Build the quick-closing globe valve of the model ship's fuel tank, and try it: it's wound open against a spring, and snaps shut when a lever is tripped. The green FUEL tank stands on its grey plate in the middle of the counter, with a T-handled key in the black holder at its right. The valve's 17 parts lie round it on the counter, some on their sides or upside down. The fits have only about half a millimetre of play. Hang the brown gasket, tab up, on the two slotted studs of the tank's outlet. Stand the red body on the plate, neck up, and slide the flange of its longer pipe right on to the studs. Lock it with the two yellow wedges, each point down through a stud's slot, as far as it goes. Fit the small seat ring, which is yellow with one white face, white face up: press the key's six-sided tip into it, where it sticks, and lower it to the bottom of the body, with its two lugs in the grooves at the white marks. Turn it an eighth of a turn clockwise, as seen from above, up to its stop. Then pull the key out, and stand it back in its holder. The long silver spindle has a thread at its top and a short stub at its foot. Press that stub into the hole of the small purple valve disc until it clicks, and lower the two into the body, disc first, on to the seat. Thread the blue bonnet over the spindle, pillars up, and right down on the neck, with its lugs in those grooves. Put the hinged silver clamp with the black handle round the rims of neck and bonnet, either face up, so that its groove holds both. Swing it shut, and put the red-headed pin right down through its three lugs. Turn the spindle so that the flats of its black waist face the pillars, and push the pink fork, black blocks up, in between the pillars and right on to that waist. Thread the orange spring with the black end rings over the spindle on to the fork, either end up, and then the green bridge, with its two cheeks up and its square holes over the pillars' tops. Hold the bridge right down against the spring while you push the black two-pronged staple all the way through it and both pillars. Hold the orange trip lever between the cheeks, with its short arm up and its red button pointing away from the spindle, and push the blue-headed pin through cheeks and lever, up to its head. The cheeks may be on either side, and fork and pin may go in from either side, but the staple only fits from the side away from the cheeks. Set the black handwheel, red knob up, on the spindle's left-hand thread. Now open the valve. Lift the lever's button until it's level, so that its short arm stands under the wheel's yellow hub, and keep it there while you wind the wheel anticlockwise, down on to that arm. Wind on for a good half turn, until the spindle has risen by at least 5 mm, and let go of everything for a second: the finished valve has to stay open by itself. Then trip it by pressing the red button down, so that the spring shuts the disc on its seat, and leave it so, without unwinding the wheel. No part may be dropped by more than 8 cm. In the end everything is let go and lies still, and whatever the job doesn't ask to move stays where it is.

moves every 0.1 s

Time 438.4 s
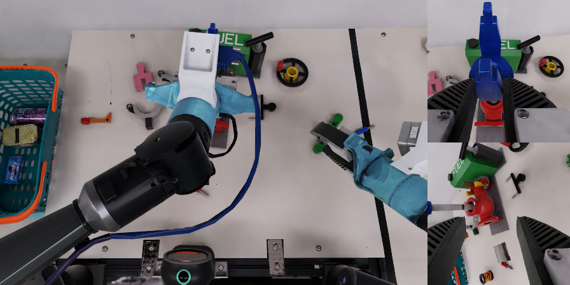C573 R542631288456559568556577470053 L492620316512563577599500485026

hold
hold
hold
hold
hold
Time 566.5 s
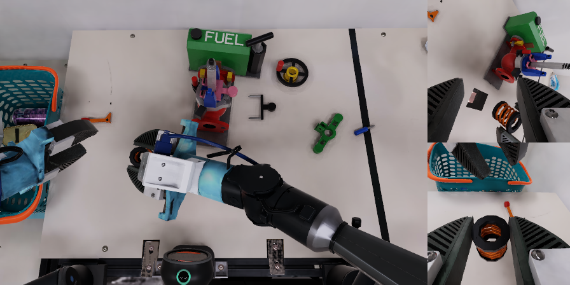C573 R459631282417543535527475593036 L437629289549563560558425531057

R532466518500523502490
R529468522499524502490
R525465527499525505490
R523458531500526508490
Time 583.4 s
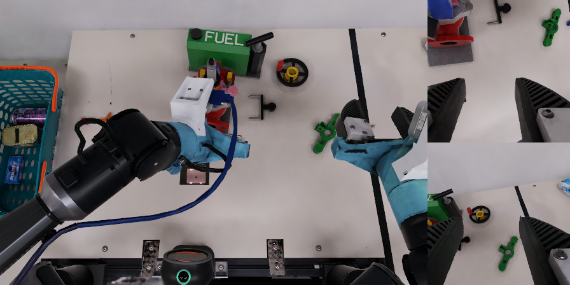C573 R557609293511550586599506484058 L499639289540587528590468471053

R538493486497510500500 L540507508514505505500
R528492489499508500500 L531504507512504503500
R528493489499508500500 L531505507512503502500
R532494489497510500500 L535506507514504502500
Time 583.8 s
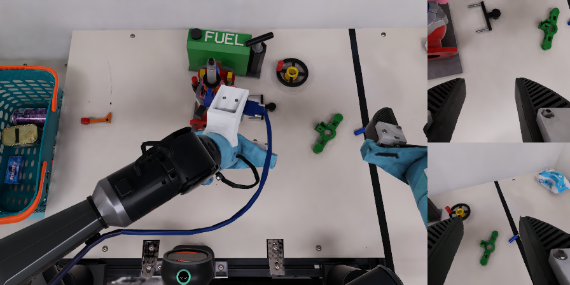C573 R569609288522554582596503472058 L509643290536586536591477464053

R538493487496512500500 L543509507515505502500
R525493491498508500500 L532504506512504501500
R523495492498508500500 L532505505512504500500
R526496491497509500500 L535506505513504499500
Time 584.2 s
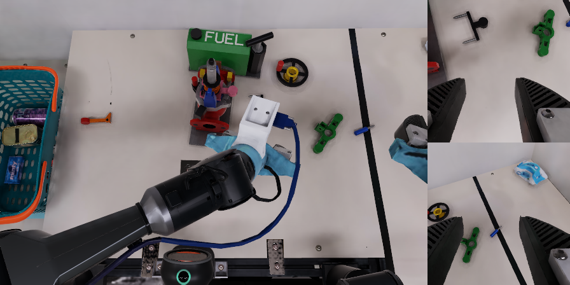C573 R579609284532558575592501460058 L519648291533583544590486459053

R533496489496512500500 L543509505515505499500
R522495493498508500500 L532505504511505499500
R522497494497507501500 L533506504511505498500
R527500494495509502500 L536507504512506497500
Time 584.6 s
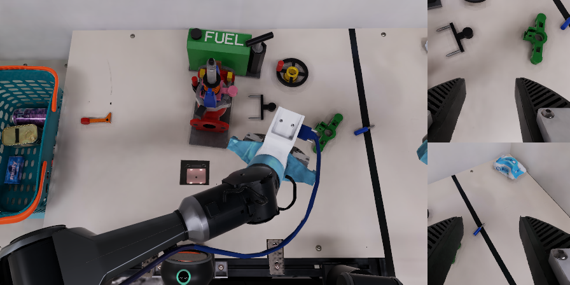C573 R589609280540562568586499450058 L529654292533579551588493454053

R532502493494510502500 L543510503514507497500
R522500497497506501500 L533506501510506497500
R521501497497505502500 L533507500510506497500
R523501497497506503500 L534506501510506496500
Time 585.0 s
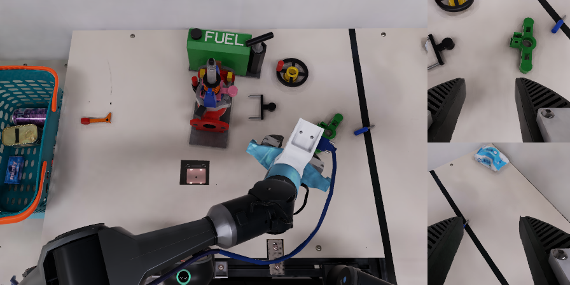C573 R597610276545567559581497442058 L539660293536573558586497449053

R524501497497506503500 L536508501510507496500
R521501498498505502500 L533507499509507496500
R513499501500503501500 L528504499507507496500
R507497503 L524501499506506496500
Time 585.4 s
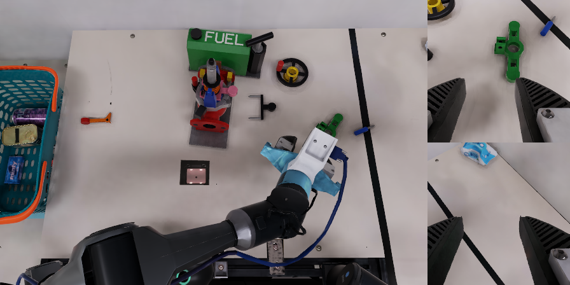C573 R602612274546571554578497438058 L547666294540568561584500445053

R504496505 L521499498505506496500
R503496505 L519498498505505496500
R503495505 L517497497504505497500
R503495505 L516497497504504497500
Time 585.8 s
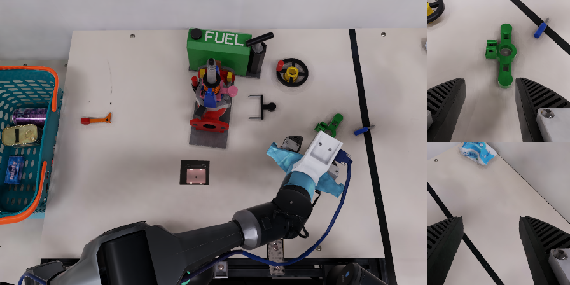C573 R603612274546571554578497438058 L550668294543565562582501443053

R503496504 L515497497503504497500
R502497503 L515497497503504497500
R502497503 L514496497503504497500
R501498502 L511494496503504497500
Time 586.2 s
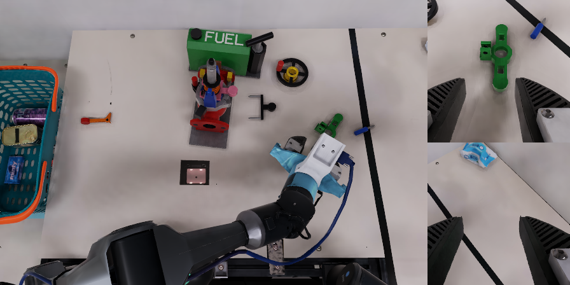C573 R603611275546570554578497437058 L553669295544564563581501442053

L509493496502504498500
L508492496502504498500
L507493496501503499500
L507493496501503498500
